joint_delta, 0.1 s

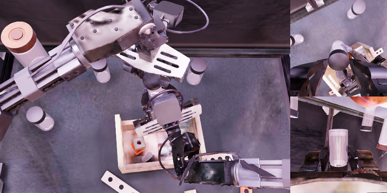R joints -6 23 20 82 -64 -56, 254 -15 159, 93 30 -19, -33 93 -14, 35. L joints 28 35 -47 1 93 -38, 250 -9 204, 8 -13 -99, -43 -90 8, 44. Camera -6 5 752, 36 0 -93, 0 -100 0

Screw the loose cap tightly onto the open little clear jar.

R498504501508505495465 L499495506500492496495
